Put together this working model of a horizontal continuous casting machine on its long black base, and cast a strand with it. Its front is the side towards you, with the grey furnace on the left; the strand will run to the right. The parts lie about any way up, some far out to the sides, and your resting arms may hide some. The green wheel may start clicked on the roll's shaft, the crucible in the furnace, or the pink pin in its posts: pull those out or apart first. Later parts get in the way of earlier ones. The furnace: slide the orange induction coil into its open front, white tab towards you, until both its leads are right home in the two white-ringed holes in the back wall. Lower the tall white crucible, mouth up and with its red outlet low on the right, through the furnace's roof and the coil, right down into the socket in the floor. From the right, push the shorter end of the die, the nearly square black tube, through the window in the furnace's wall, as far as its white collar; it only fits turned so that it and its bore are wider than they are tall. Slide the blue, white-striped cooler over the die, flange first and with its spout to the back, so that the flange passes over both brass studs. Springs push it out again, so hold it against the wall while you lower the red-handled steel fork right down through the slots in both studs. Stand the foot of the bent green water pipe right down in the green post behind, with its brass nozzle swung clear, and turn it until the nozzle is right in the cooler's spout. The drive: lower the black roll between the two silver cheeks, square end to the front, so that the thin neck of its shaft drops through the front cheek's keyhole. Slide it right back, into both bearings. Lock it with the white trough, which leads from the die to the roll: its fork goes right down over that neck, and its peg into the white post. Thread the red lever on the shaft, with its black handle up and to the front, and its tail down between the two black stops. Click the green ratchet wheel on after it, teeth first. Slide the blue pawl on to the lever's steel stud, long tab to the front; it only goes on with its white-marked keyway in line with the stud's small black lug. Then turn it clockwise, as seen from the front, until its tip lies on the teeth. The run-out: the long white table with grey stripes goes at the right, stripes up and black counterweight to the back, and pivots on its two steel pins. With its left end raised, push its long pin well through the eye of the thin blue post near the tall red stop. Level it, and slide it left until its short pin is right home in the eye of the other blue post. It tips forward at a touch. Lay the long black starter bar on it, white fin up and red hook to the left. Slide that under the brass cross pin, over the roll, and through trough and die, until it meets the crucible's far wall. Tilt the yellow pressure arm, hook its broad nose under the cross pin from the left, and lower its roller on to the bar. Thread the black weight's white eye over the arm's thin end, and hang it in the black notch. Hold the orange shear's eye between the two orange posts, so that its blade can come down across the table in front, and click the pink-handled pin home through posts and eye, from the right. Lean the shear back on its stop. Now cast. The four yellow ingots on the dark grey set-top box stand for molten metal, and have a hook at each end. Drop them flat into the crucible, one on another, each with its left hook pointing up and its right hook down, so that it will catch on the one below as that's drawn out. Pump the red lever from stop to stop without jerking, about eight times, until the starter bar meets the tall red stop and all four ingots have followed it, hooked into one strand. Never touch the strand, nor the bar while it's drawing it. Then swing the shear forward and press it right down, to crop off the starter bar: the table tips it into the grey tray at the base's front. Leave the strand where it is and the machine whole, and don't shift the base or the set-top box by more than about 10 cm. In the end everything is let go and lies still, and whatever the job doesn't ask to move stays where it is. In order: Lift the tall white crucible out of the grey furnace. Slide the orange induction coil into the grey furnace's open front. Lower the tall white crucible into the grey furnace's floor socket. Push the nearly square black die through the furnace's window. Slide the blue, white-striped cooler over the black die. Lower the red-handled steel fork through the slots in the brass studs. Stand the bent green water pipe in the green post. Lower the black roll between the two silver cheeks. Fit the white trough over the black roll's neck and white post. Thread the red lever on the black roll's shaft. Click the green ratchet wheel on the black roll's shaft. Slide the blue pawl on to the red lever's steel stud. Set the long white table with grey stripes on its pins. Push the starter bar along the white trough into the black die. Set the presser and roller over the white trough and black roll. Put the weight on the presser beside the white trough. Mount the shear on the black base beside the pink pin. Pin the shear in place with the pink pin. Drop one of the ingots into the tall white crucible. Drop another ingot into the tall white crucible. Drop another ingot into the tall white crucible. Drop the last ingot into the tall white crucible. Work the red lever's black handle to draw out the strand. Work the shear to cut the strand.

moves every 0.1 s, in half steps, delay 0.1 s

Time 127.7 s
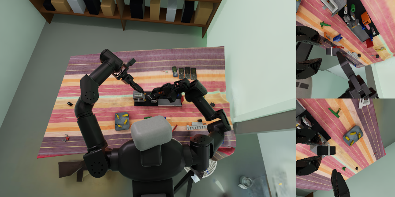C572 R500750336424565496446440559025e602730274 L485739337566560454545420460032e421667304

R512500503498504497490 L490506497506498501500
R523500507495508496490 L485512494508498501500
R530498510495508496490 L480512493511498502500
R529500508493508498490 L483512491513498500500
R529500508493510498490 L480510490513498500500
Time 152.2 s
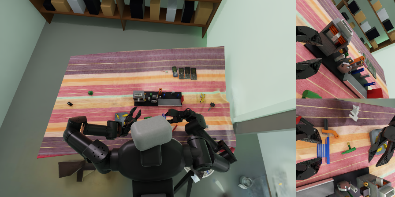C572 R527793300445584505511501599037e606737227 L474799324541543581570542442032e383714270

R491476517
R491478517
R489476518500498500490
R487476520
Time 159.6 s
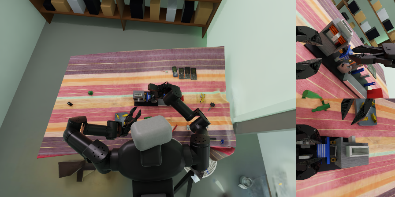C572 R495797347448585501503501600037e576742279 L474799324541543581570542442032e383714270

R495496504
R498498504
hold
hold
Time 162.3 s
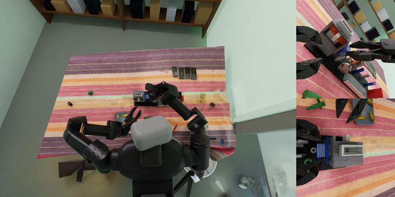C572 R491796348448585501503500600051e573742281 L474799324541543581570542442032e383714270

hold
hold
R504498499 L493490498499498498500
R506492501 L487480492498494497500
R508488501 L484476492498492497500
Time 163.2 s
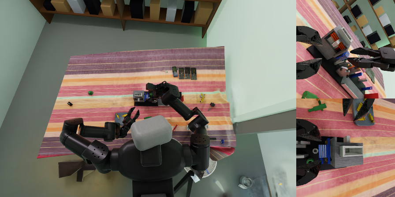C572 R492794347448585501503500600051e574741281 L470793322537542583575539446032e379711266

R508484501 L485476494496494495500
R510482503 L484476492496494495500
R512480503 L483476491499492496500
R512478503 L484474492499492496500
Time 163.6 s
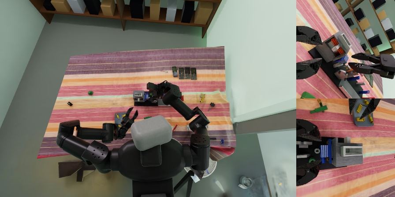C572 R494791347448585501503500600051e576741281 L467788320534543583578536449032e376708262

R511478502 L484476492496492495500e484490469
R510478503 L484474492496492495500e483488468
R510478503 L484474492496492495500
R511478502 L484476492498492497500
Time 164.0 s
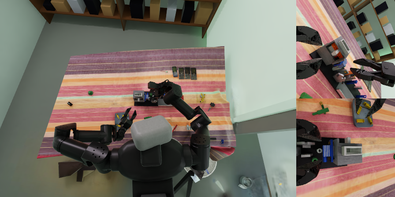C572 R496788347448585501503500600051e577740281 L464784318531544584582533453032e373706257

R507486502 L480478493499492496500
R501494502 L478480491498492494500
L479480489496492495500
L480480490496492495500
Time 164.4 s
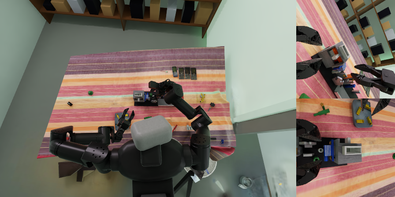C572 R497786348448585502503500600051e579739282 L459779317528544585585529457032e371703252

L480480490499492496500
L479480489499492496500
L479482489496492495500
L479482489496492495500
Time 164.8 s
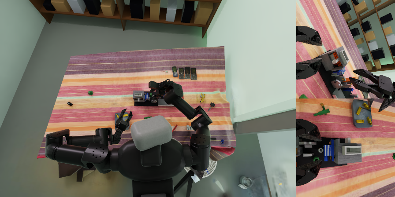C572 R497786348448585501503500600051e579739282 L455776315524545586588526462032e369700247

L477484490498492494500
L476488488498492494500
L473490485496492495500
L475490484496492495500
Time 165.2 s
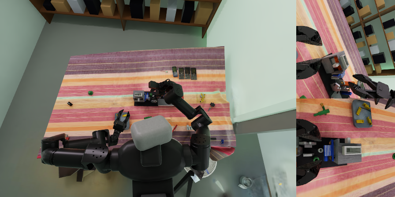C572 R497786348448585501503500600051e578739282 L450773313521545587591522466032e367696240

L475490487498492497500
L475490487498492497500
L476490485498492494500
L476490485498492494500
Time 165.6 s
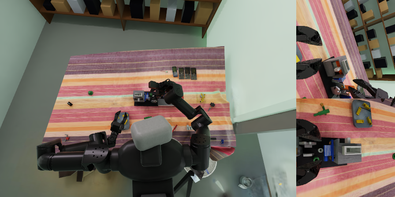C572 R497786348448585501503500600051e578739282 L445771310517546587594519471032e366693233

L473494485496492495500
L473496485496492495500
L473498485496492495500
L473498485498492497500
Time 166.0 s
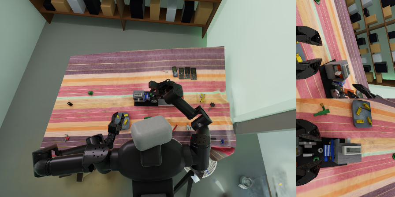C572 R497786348448585501503500600051e578739282 L440770308514547587596515476032e366689227

L472498486498492497500
L473498485496492495500
L473498485496492495500
L473498485496492495500e502478486
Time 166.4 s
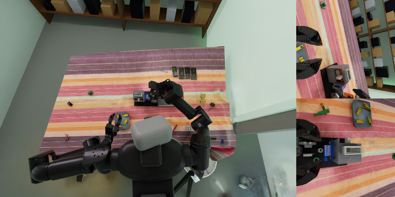C572 R497786348448585501503500600051e578739282 L435769305511548587597512481032e366685221

L472500483498492497500e501480492
L472500486498492497500
L469502486498492497500
L469502486498492497500
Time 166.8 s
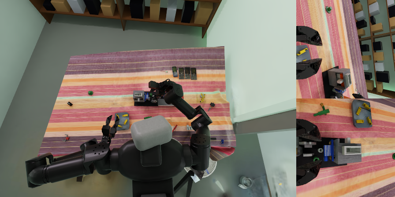C572 R497786348448585501503500600051e578739282 L430769302508550586599509486032e367681218

L468504484498492497500
L471504485498492497500
L471504485498492497500
L471504485498492497500
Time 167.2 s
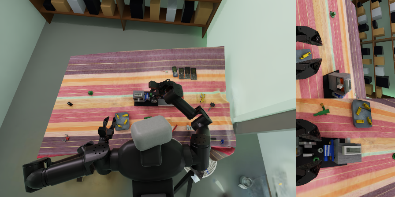C572 R497786348448585501503500600051e578739282 L424769300505550586599506491032e368678215

L468504484496490498500
L469502483496490498500
L472500486498492497500
L472502486498492497500
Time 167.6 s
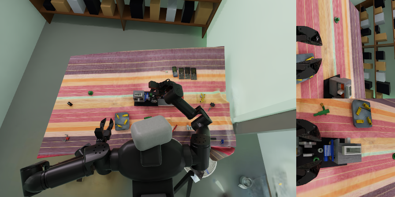C572 R497786348448585501503500600051e578739282 L419769297501552586600504497032e369675211

L468504484499490498500
L469502483499490498500
L471504482498490497500
L471502485498492497500e502486499
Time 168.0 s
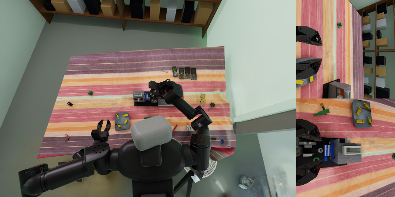C572 R497786348448585501503500600051e578739282 L413769295497552585600502503032e370673209

L471502485499492498500e501488502
L471502485500490500500
L471502485497490500500
L471502485497490500500
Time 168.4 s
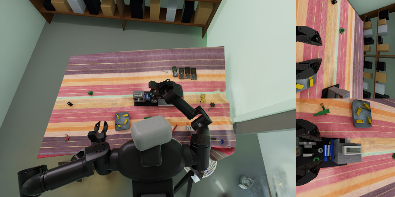C572 R497786348448585501503500600051e578739282 L408769292492553584600501509032e370671209

L470500487500490500500
L472502486499490498500
L471502485499490498500
L471500485499490498500
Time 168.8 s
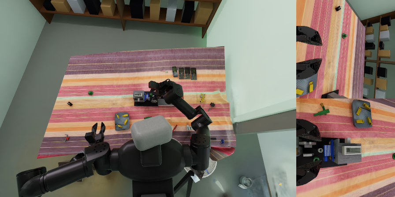C572 R497786348448585501503500600051e578739282 L402769289487553583599500516032e371669207

L469502483500490500500
L471502485500488500500
L471502485500488500500
L472500486500490500500
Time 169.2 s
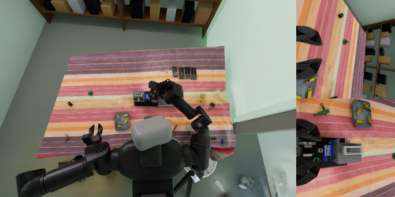C572 R497786348448585501503500600051e578739282 L397769286481554582597499523032e372668206

L469500486498490501500
L469500486500488500500
L471500485500488500500
L475502487500490500500
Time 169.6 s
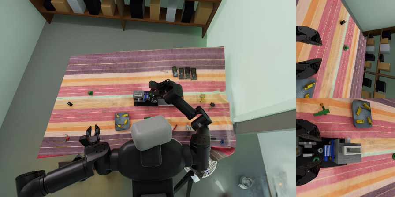C572 R497786348448585501503500600051e578739282 L391769284475554581595499530032e373667205

L474500489501490502500
L473502488501490502500
L472502486500488500500
L471502485498488501500
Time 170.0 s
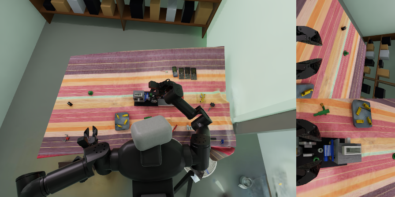C572 R497786348448585501503500600051e578739282 L386769281469553579593499537032e373668204

L472500486501488502500
L469500486501488502500e498504504
L472502486500488500500e496502505
L483502491500494500500
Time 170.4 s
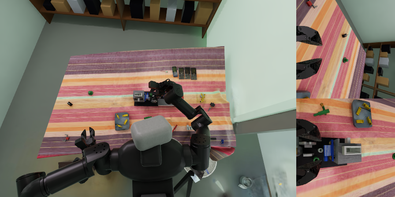C572 R497786348448585501503500600051e578739282 L380769278462553576589500545032e373668203

L483502491500494500500
L478506487498490501500
L472506486500486503500
L473506488501488502500
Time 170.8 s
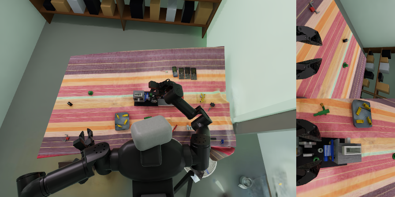C572 R497786348448585501503500600051e578739282 L376770276457553573586501550032e373669203

L474506489503488500500
L472506486500488500500
L479506489500490500500
L480506490501490502500
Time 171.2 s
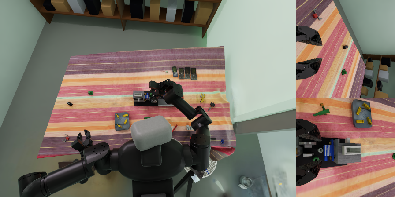C572 R497786348448585501503500600051e578739282 L371771274451552570582501557032e373671203

L477510490501488502500
L477512490500488500500
L476514488500486500500
L476514488501486502500
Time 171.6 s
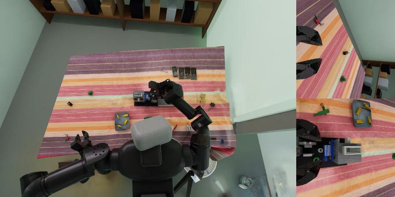C572 R497786348448585501503500600051e578739282 L366773271444552565577501564032e372673203

L476514488501488502500
L484510492500492500500
L485512494500492500500
L481516492501488502500
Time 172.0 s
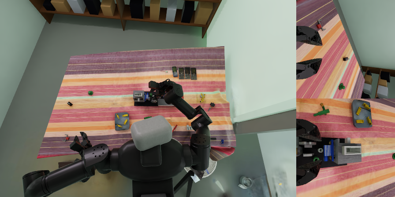C572 R497786348448585501503500600051e578739282 L362775269439551561571501570032e372677204

L480520490501488502500
L481520492500488500500
L480522490500488500500
L481520492501488502500e493530520
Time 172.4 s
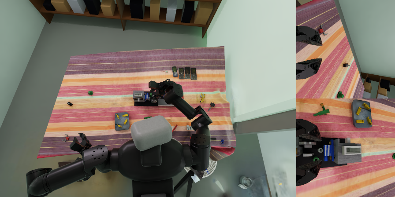C572 R497786348448585501503500600051e578739282 L358779267434550555565502576032e371682206

L485514494501492502500e495522514
L490516497500492500500
L487522492500490500500
L486524495501490502500
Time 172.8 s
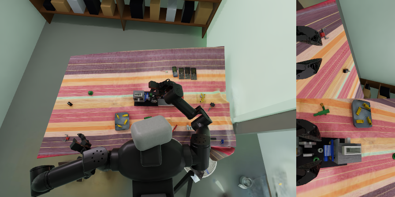C572 R497786348448585501503500600051e578739282 L355782265430550551559502581032e370687207

L484526492501488502500e520530454
L485526494503488500500e530530437
L482522489503484500500
L485520494501488502500
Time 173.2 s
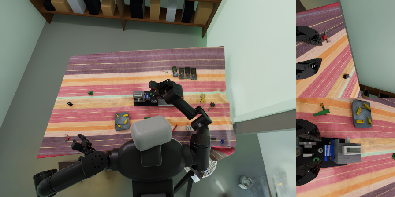C572 R497786348448585501503500600051e578739282 L352788264425549545553502585032e374693201

L486522495500490500500e537532447
L486526491500488500500
L481522492503486500500
L484524495501486502500e544544459
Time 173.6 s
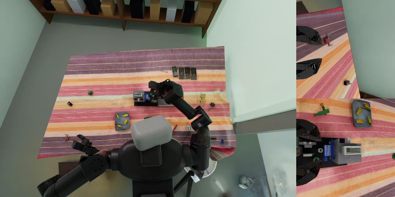C572 R497786348448585501503500600051e578739282 L349792263422549539546502589032e380699192

L487526492501486502500e549546458
L485522497504488502500
L485520497503490500500
L490518497500492500500e539532475
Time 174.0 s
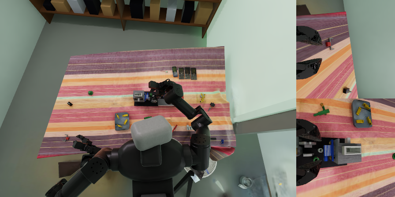C572 R497786348448585501503500600051e578739282 L346797261419548533538502592032e387707186

L492516496500492500500e549536468
L488512494503490500500
L488512497502492503500
L492514499501494502500e541532484
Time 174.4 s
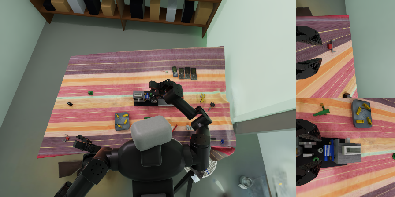C572 R497786348448585501503500600051e578739282 L345800260417548529533502594032e394713182

L495516496e549532478
L491510494501492502500
L490506497501492502500
L494508499e538526491
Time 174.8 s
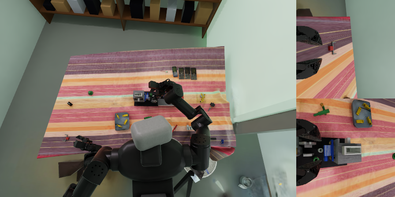C572 R497786348448585501503500600051e578739282 L343803259415547526530502595032e401718180

L495510496500496500500e549528485
L492506493501494502500
L492506499501496502500
L494508499500496500500e536524495
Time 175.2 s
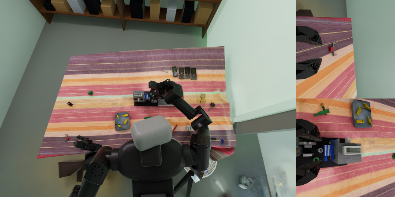C572 R497786348448585501503500600051e578739282 L342805259415547524528502596032e407723179

L496508498e546526495
L495504496503494500500
L492504499503494500500
L494508499
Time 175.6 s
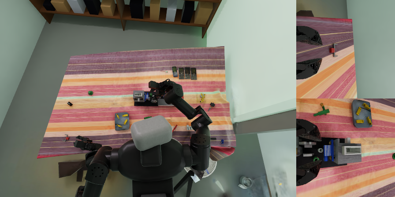C572 R497786348448585501503500600051e578739282 L342807259414547522526502597032e413726178

L493508498500496500500e525520503
L496508498500496500500e528520504
L496502498
hold
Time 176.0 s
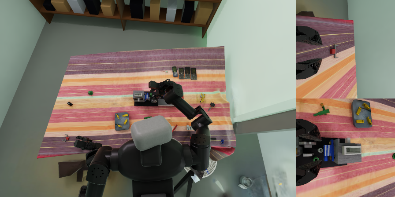C572 R497786348448585501503500600051e578739282 L341808258414547520523502597032e416729179

hold
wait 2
L488506501
L478512504
L474514505
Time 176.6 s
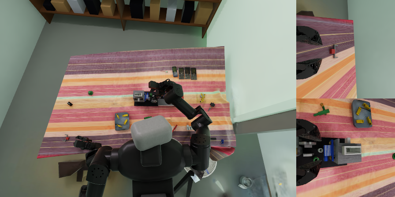C572 R497786348448585501503500600051e578739282 L340809258414547520523502597032e416730180

L472514506501498502500
L474514505e504518515
L481510505
L480508503
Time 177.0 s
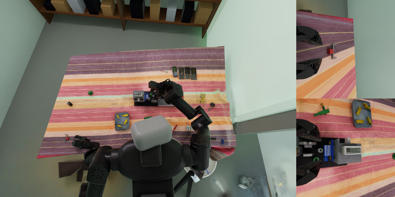C572 R497786348448585501503500600051e578739282 L335812259413546519522501597032e415732182

L477512503
L472514503
L474514505
L472512506
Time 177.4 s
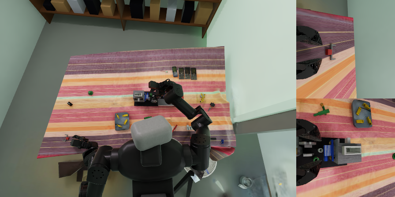C572 R497786348448585501503500600051e578739282 L330814260413546519522501597032e415734185

L478510504503500500500
L478510504e504514512
L475512504
L474512505
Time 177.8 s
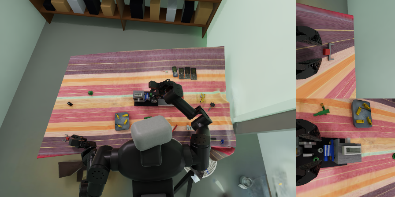C572 R497786348448585501503500600051e578739282 L326816261413546520523500597032e414736188

L482508503
L485508504
L482510503
L482508503
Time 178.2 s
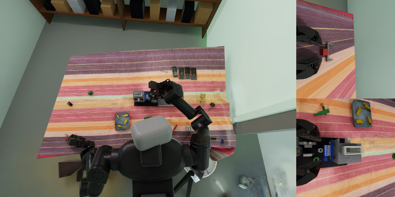C572 R497786348448585501503500600051e578739282 L322818262413546520522500597032e413738190

L487504502
L492502503500500500467
L496500501500500500467
L498500501500500500476
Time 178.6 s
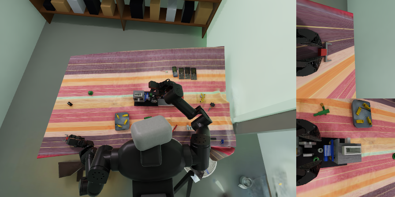C572 R497786348448585501503500600051e578739282 L320819262413546520522500597022e412739191

L500500500500500500481
L500500500500500500481
L500500500500500500481
L500488500
L500476500
L498476501
